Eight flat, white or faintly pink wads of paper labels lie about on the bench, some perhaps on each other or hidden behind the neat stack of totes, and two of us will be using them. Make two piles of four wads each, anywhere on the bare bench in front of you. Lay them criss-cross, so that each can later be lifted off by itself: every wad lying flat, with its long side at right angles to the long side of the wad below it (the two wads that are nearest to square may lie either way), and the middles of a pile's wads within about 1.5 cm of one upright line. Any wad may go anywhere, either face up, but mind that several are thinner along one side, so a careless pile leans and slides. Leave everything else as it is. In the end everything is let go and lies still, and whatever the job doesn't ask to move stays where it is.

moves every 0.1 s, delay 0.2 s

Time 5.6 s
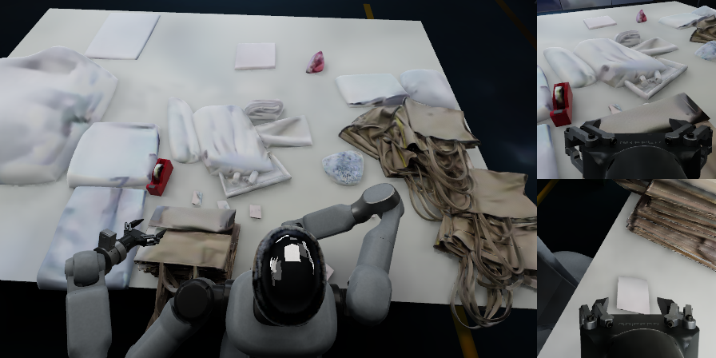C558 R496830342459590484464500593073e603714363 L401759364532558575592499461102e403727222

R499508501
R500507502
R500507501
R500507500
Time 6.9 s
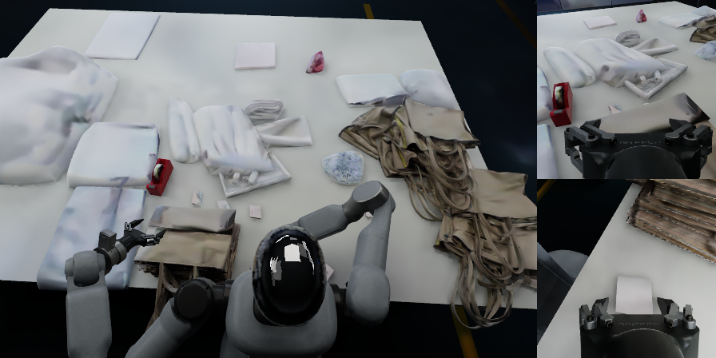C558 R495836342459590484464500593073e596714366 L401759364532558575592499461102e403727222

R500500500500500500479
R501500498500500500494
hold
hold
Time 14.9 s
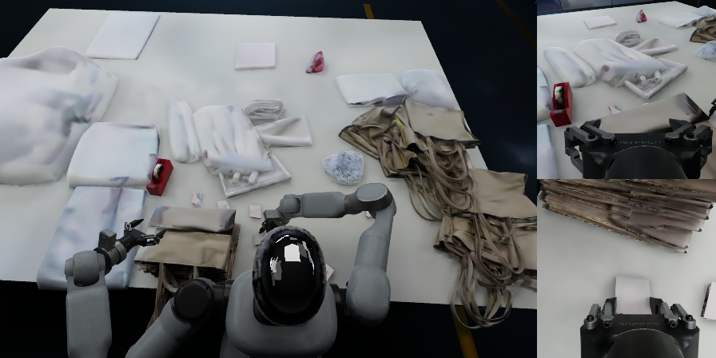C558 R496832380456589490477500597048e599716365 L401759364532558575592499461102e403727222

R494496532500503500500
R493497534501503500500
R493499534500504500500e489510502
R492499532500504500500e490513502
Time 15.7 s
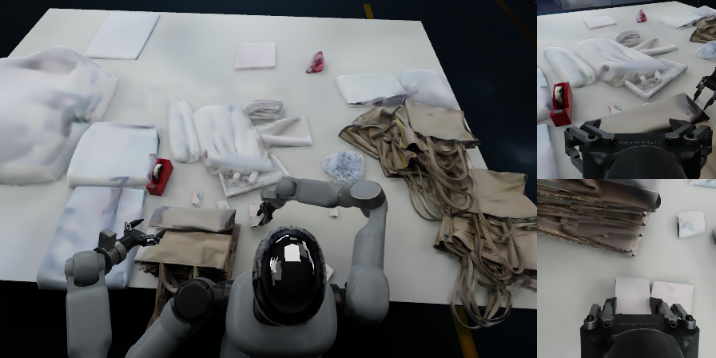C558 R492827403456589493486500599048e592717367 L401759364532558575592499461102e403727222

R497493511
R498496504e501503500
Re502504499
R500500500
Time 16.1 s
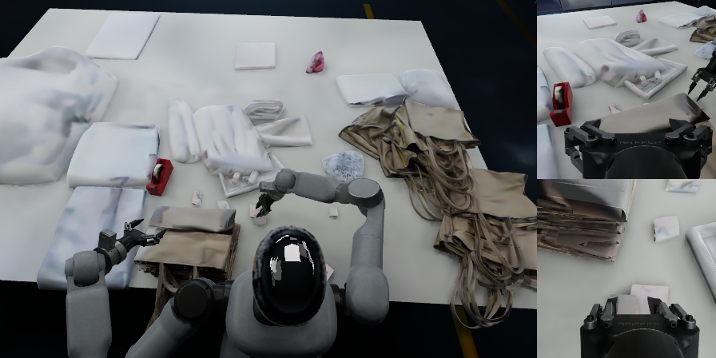C558 R491823409456590496490499600045e591716367 L401759364532558575592499461102e403727222

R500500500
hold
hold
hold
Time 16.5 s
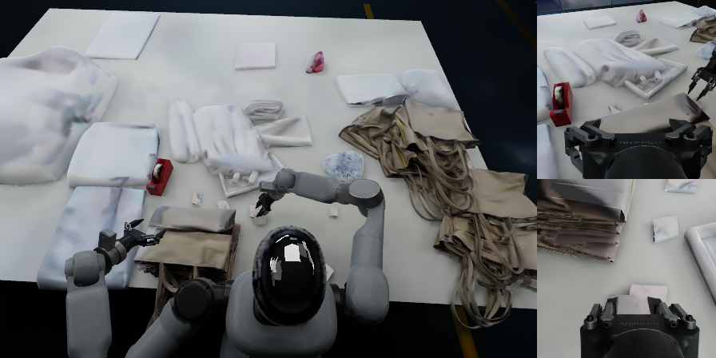C558 R491823409455589496490500600044e590717367 L401759364532558575592499461102e403727222

R503503513
R506506523
R507507521
R506508516
R503509514
R504509513e494514499
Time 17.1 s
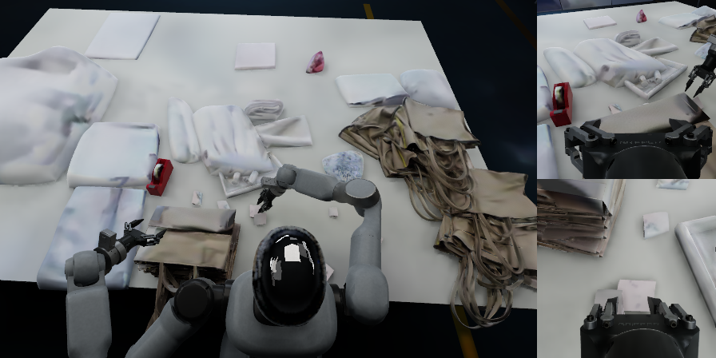C558 R493825416455589496490500599044e588718368 L401759364532558575592499461102e403727222

R503510508e497515498
R501509504499501500514
R501508504
R500505503500500500496
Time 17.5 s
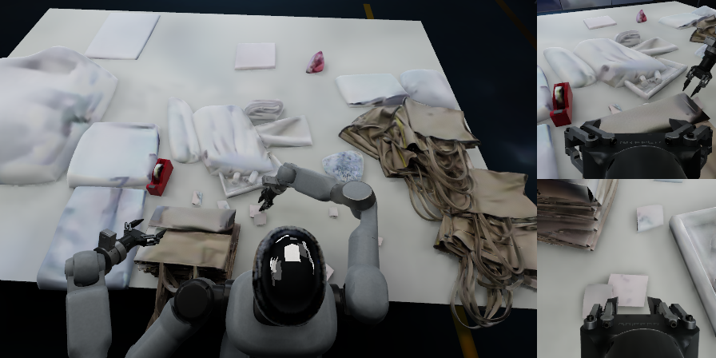C558 R494829419456590496490500600048e586722368 L401759364532558575592499461102e403727222

R501506501500500500489
R501507500500500500490
R501508500e501512497
R500508500e501513497
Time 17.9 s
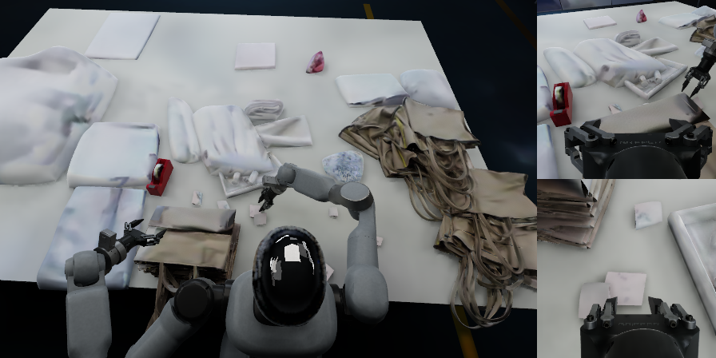C558 R494830420456589496490500600045e585724367 L401759364532558575592499461102e403727222

R499504499
hold
hold
hold
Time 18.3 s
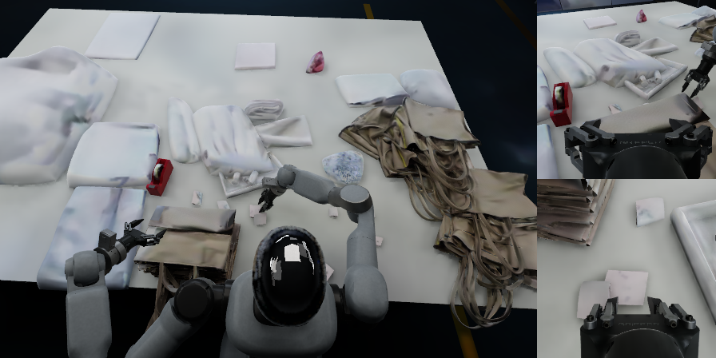C558 R494832420456589496490500599045e585727367 L401759364532558575592499461102e403727222

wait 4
R501500495
R502500490
R501499487
R500499487
R500498488
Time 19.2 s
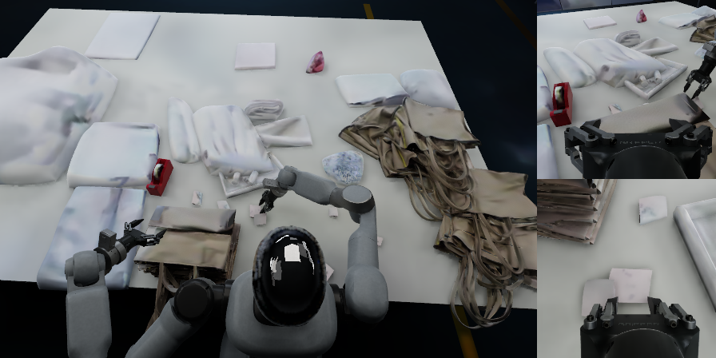C558 R495833417456590496491500600045e588727366 L401759364532558575592499461102e403727222

R500499488
R500498488e511504496
R500499487e511505496
R500495489
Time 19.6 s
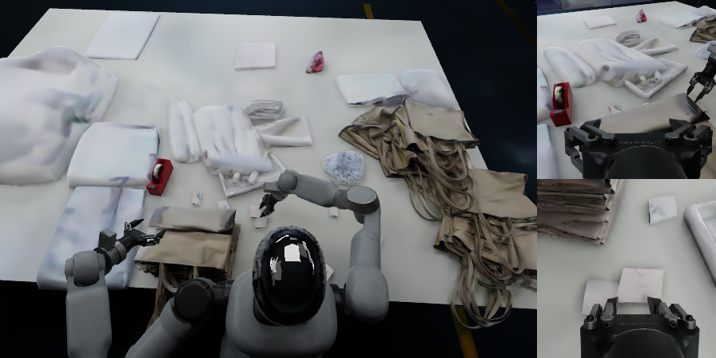C558 R496833412456590496490500600045e591727365 L401759364532558575592499461102e403727222

R501492493
R503484497
R506478498
R504484500
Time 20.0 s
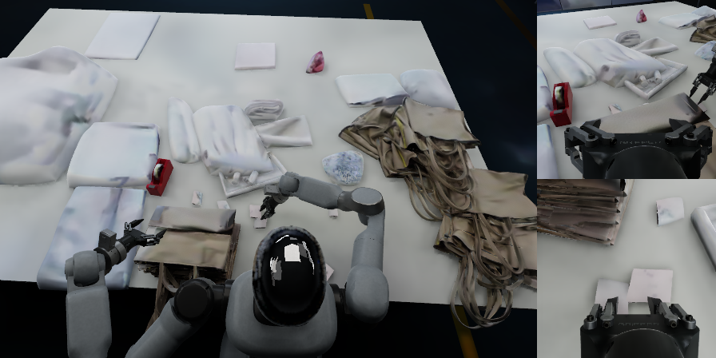C558 R497830409456590495490500600045e595726364 L401759364532558575592499461102e403727222

R501494500
R499500498
hold
hold
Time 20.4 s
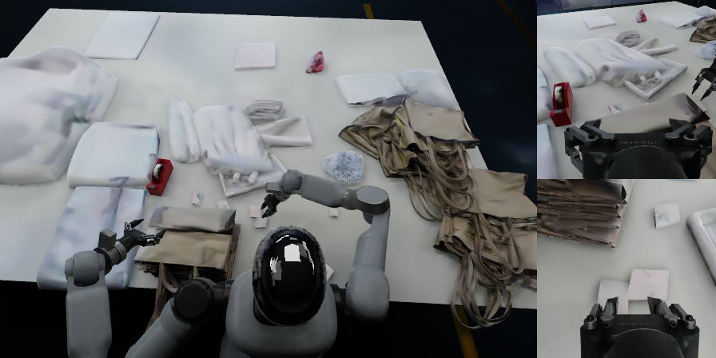C558 R498826409456590496490500600045e598724364 L401759364532558575592499461102e403727222

hold
hold
R511499490500504499540
R522498480500507498540
R517498483500505499531
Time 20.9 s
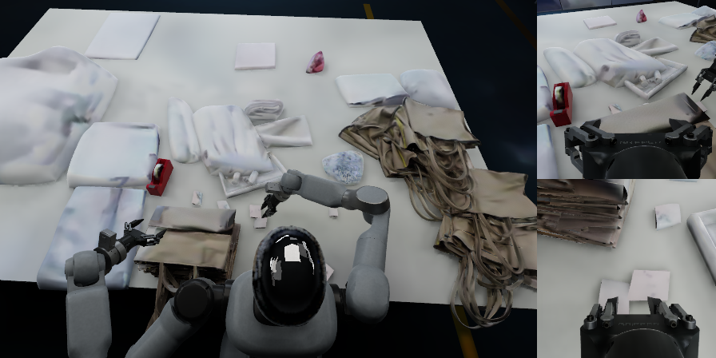C558 R499826408456590497493500600054e600724363 L401759364532558575592499461102e403727222

R515497482500505500512
R520497479500507499500e526490489
R527497474500509498500e530487486
R518497482501505498500
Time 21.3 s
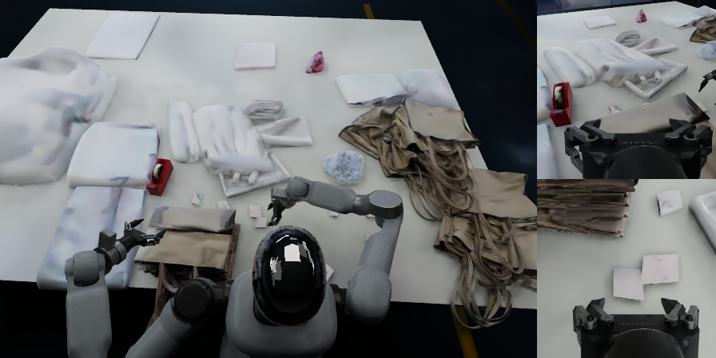C558 R507826400458591501503500600085e610723358 L401759364532558575592499461102e403727222

R518498481500505499500
R522498478500507498500e522490487
R527498473499509498500e525485485
R518497482500505498500
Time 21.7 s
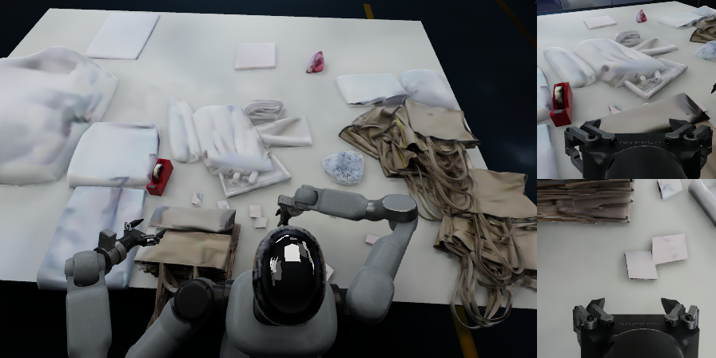C558 R516825392460592506514500599085e619719353 L401759364532558575592499461102e403727222

R519498483500505498500
R523498479500507498500
R529499474499509498500
R519499482500505499500
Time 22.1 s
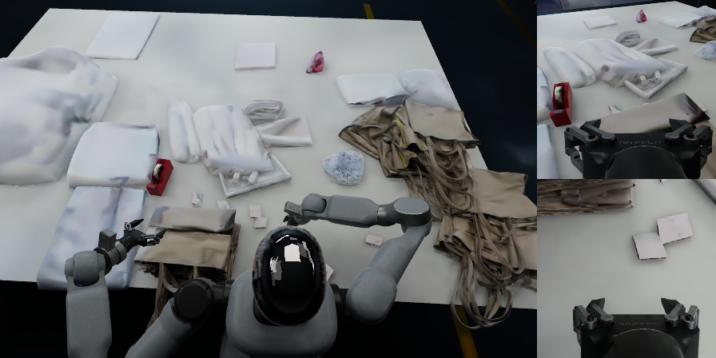C558 R525824384464593509524500597085e626715348 L401759364532558575592499461102e403727222

R519498482500505498500e511484491
R523498479500508498500e514484487
R528498475499508498500
R518499482499505499500
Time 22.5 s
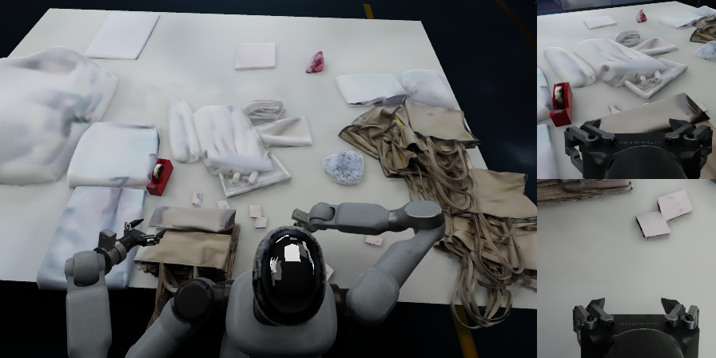C558 R534824376467594513534499594085e633710343 L401759364532558575592499461102e403727222

R518498483500506498500
R523499479500508498500e513487484
R528499473499509498500e516486479
R519499483499506499500
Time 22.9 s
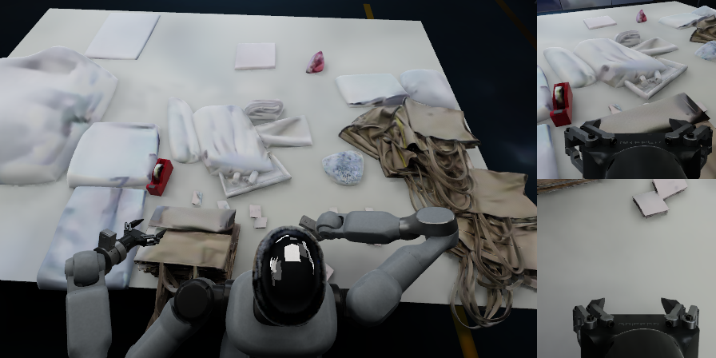C558 R542824368470594515544500590085e639708335 L401759364532558575592499461102e403727222

R517499482499506499500
R523499480499508498500e512490481
R527500473498509498500e514487476
R518499484500505499500
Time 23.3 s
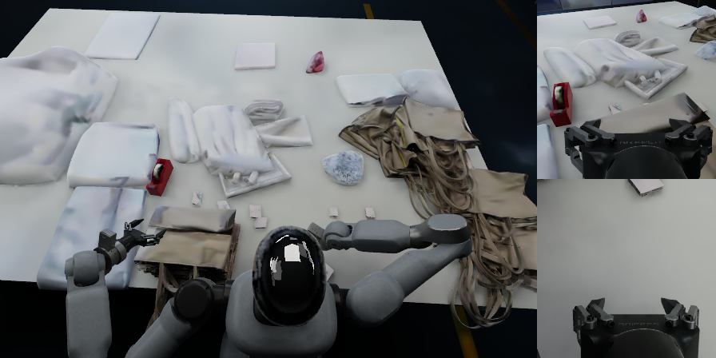C558 R551824359474595516553500585085e644705328 L401759364532558575592499461102e403727222

R518500483499506499500
R524500480499508498500e512492476
R526501476499509498500e512490473
R518500483500506499500
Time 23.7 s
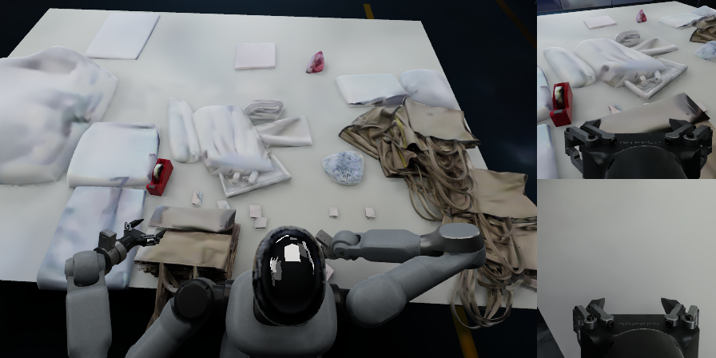C558 R560824351478596517562500579085e648702319 L401759364532558575592499461102e403727222

R514502486499505500500
R513504489499505499500e503493491
R513505489499504499500e500490497
R511503492500503499500
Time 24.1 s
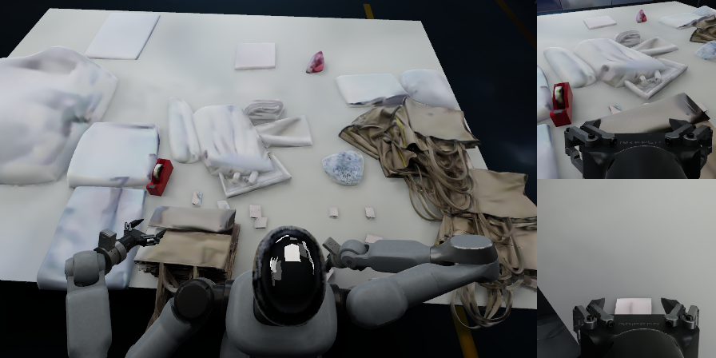C558 R566825345481596518568500573085e651700311 L401759364532558575592499461102e403727222

R509502493500503499500
R506502495e497490504
R505502496500502500500e494486511
R507501497
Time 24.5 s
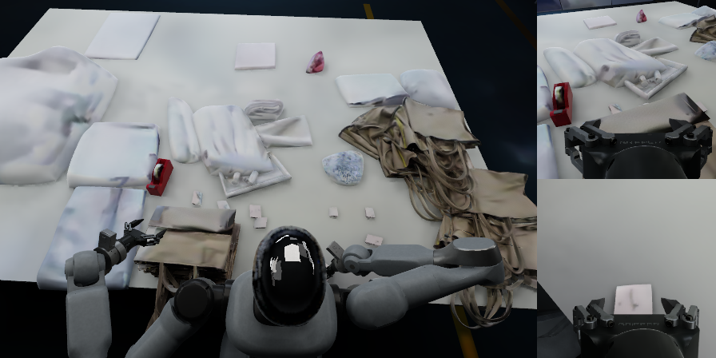C558 R570826342482597518571500570085e652698309 L401759364532558575592499461102e403727222

R506501496500501499500
R504501496500502500500e495491508
R504502496e493488512
R505501499
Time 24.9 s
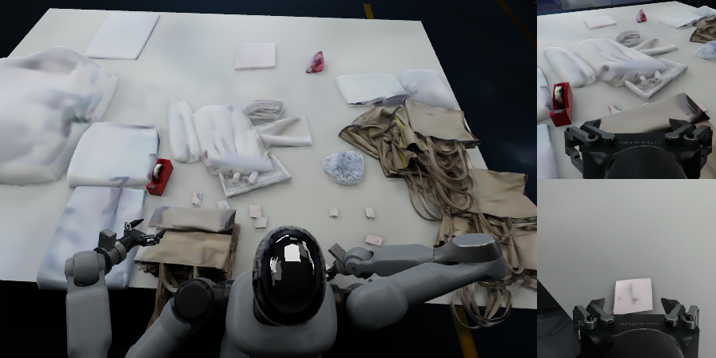C558 R571827340482597519573500568085e651694311 L401759364532558575592499461102e403727222

R502500500
hold
hold
hold
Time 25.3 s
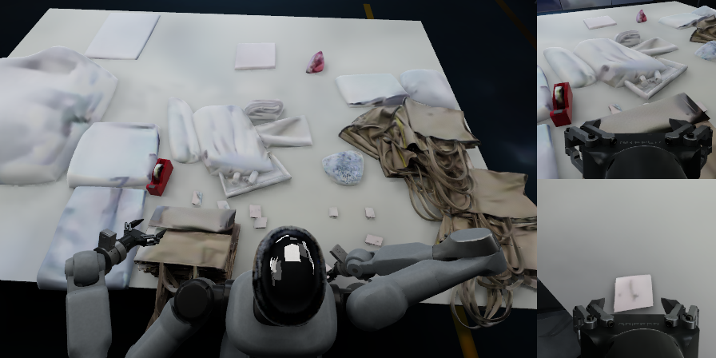C558 R572827339483597519573500568085e649693314 L401759364532558575592499461102e403727222

R499507503
R499513504
R500515504
R500512503e492503519
R500509502e492502516
R502508501
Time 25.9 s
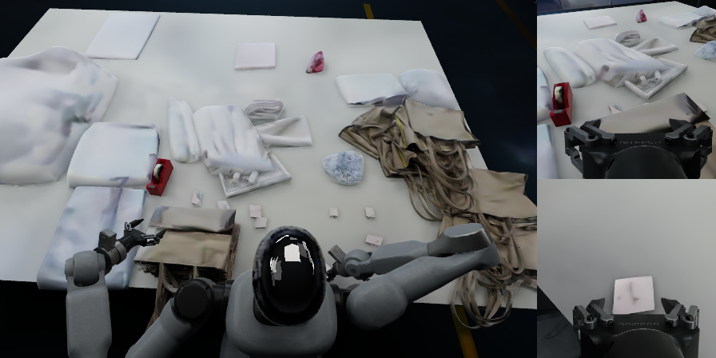C558 R571832341482597519573500568085e647694319 L401759364532558575592499461102e403727222

R502508500
R501507502
R500506502
R500506502
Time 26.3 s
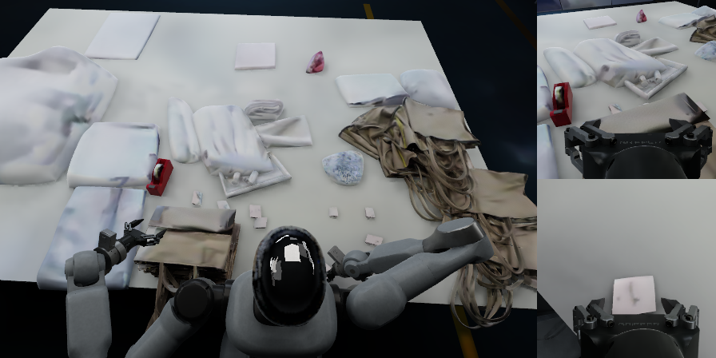C558 R572835340483597518573500568085e646695323 L401759364532558575592499461102e403727222

R501504501
R501502501
hold
hold
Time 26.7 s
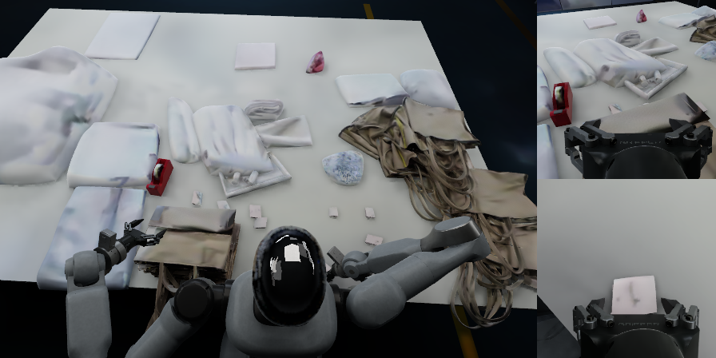C558 R572836340483597518573500568085e645697324 L401759364532558575592499461102e403727222

R501500502
R501500502
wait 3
R500500501500500500471
R500500500500500500471
R500500500500500500479
R499500499499500500495
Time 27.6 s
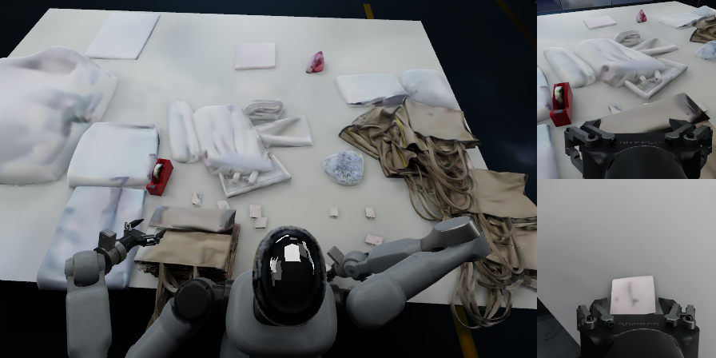C558 R572836341483597519573500568061e645697324 L401759364532558575592499461102e403727222

hold
hold
hold
R500497500500500500506
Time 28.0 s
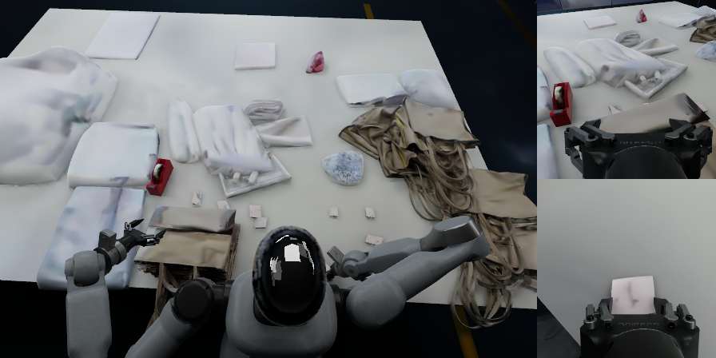C558 R572836341483597518573500568060e645696324 L401759364532558575592499461102e403727222

R500493500
R500495499
R500498498
R500500498
hold
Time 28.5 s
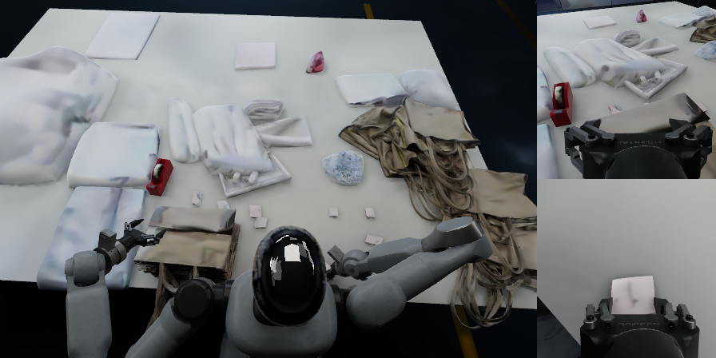C558 R572835341483597519573500568060e646695322 L401759364532558575592499461102e403727222

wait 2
R499490499
R500480499
R509484512501504500500
R518494524501508500500
R525500531500510500500
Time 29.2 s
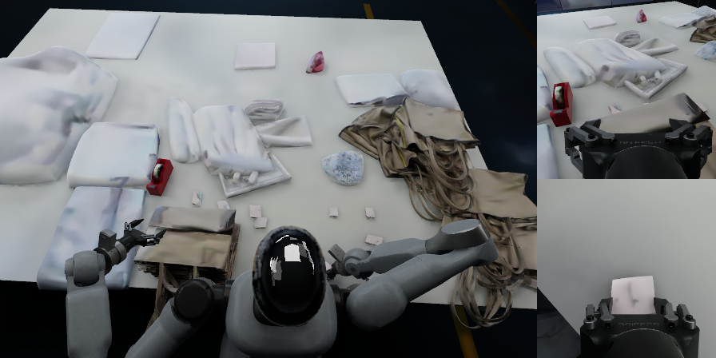C558 R573829342483597518574500567060e647692319 L401759364532558575592499461102e403727222

R518500522500507499500
R518500523501507499500e499493499
R520500526501508500500e499493499
R527500533501509499500
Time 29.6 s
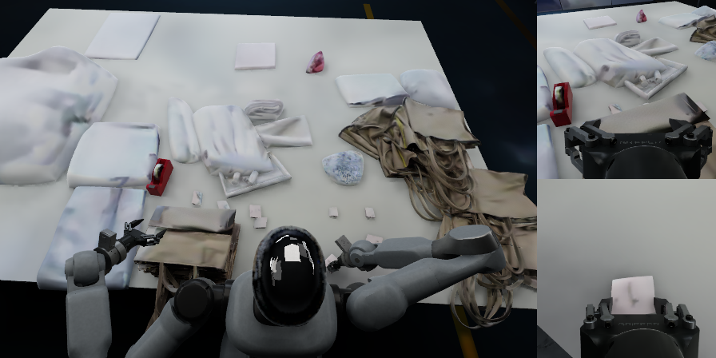C558 R580829350485597519581501558060e648690314 L401759364532558575592499461102e403727222

R518500521501506499500
R517500522501506500500
R520500526501508500500
R527499534501510499500e497495503
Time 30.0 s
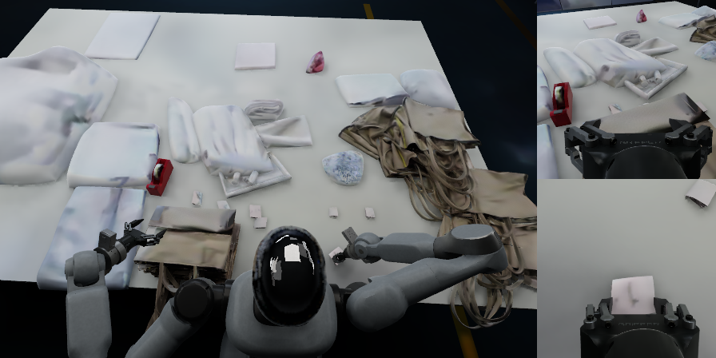C558 R588830359487597521587501550060e648688314 L401759364532558575592499461102e403727222

R516499522501506500500e496494506
R517499523501506499500
R521501524500508500500
R526500532501509499500
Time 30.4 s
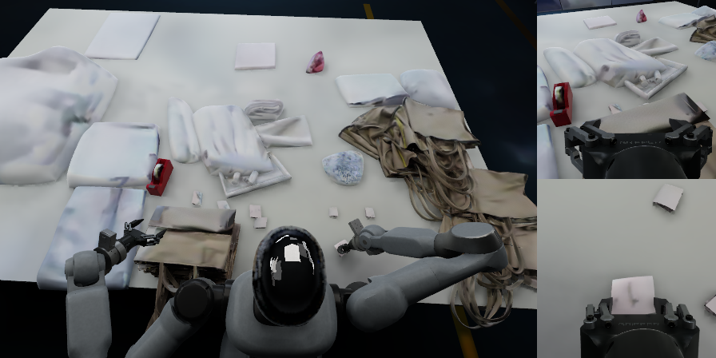C558 R595830368490597522592501540060e648687315 L401759364532558575592499461102e403727222

R518500521501506499500
R517499521501506500500
R520500524500508500500e495497509
R526500532500510499500e493497513
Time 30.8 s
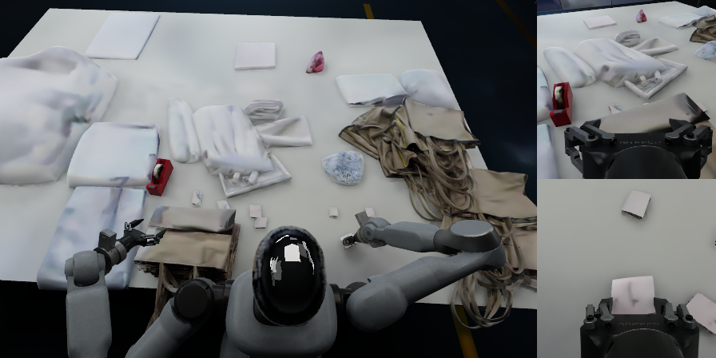C558 R603830377492597524595501531060e647687317 L401759364532558575592499461102e403727222

R517499522501505499500
R518500521501505499500
R520500524500508500500
R526499532501510499500
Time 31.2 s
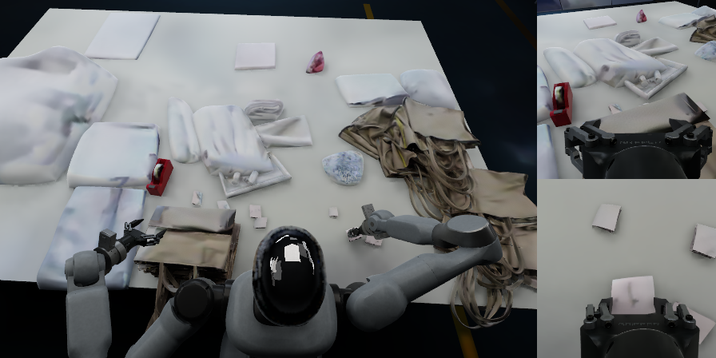C558 R611830385495597524598500521060e645687320 L401759364532558575592499461102e403727222

R517499522501506499500
R517500520500506500500e492497513
R520501524500508500500e490498516
R526500530501508498500
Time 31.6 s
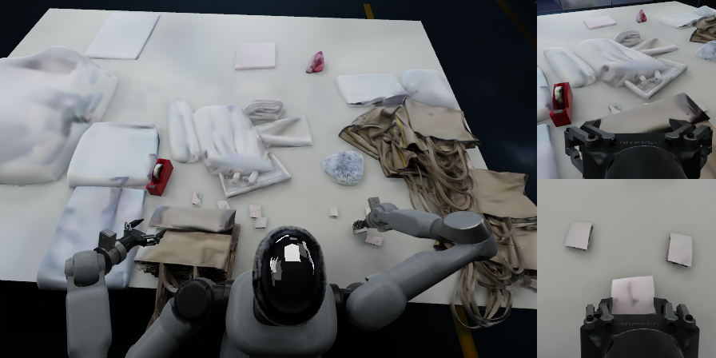C558 R618830394496597524600501509060e644688323 L401759364532558575592499461102e403727222

R517500520500506499500
R516492519500509500500
R517485522501512500500
R518482523502514499500
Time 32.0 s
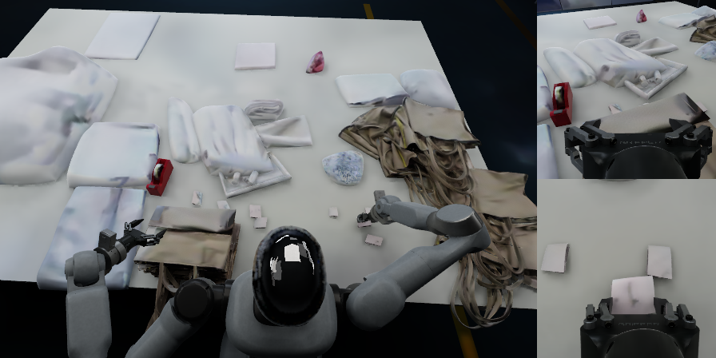C558 R626829402500597524600501498060e641687328 L401759364532558575592499461102e403727222

R514484520501514499500e492492507
R508492511500508500500e493493507
R505496506
R503500500
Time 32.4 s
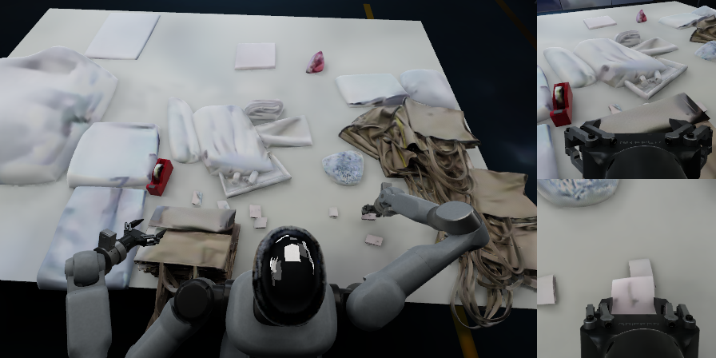C558 R631823409504597525598500481060e640686329 L401759364532558575592499461102e403727222

hold
hold
R507506508
R511511514
R511509511
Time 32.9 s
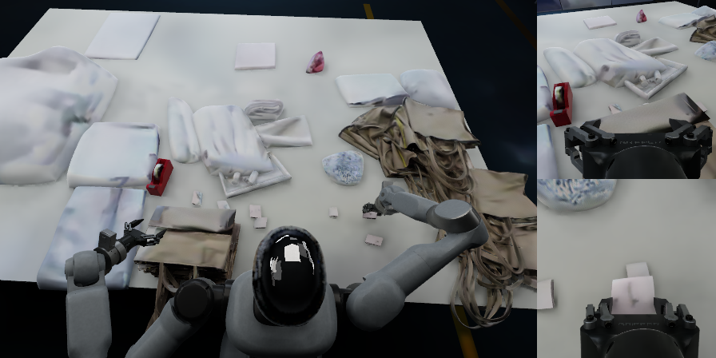C558 R632824410504597525598501480060e639686331 L401759364532558575592499461102e403727222

R508508509
R506509508e491503513
R506510507e490503514
R507508506
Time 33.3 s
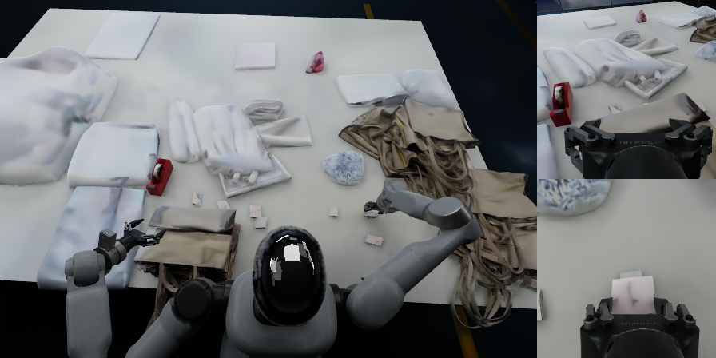C558 R635828414504597525598501480060e637689334 L401759364532558575592499461102e403727222

R505507504
R502506502
R500506501
R499506501
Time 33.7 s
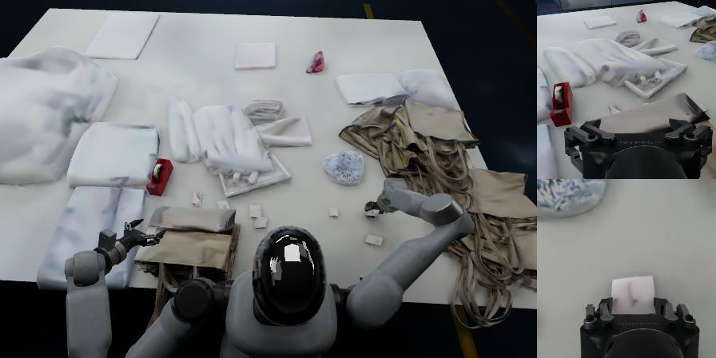C558 R637831415505597524598500480060e634690338 L401759364532558575592499461102e403727222

R499506501e493500508
R499506501e492499508
R501504500
R501502500
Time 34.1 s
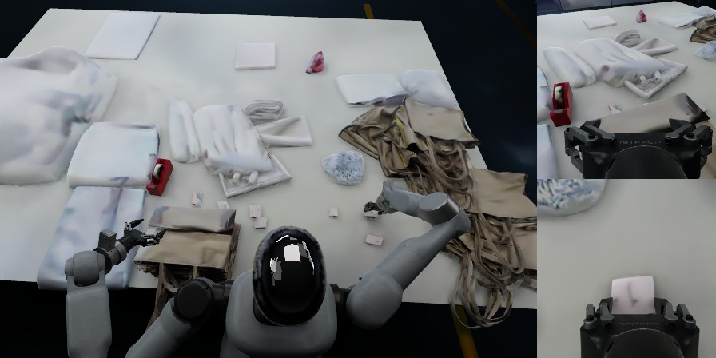C558 R637833415504597525598501480060e633691339 L401759364532558575592499461102e403727222

hold
hold
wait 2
R500500500500500499532
R500500500500500500532
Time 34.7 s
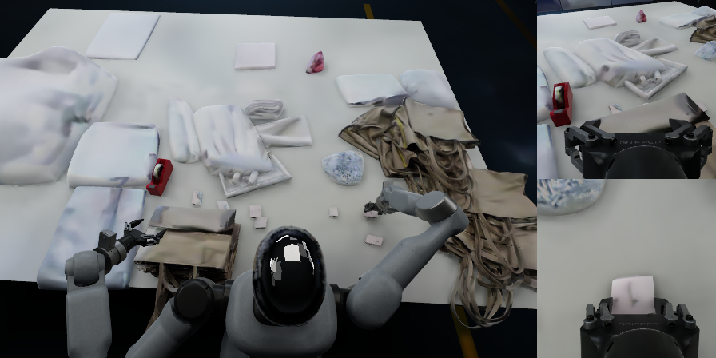C558 R637833415505597525598500480060e633691340 L401759364532558575592499461102e403727222

R500490499500500500524
R501480499500500500507
R500484486501503500500
R498494471500506500500
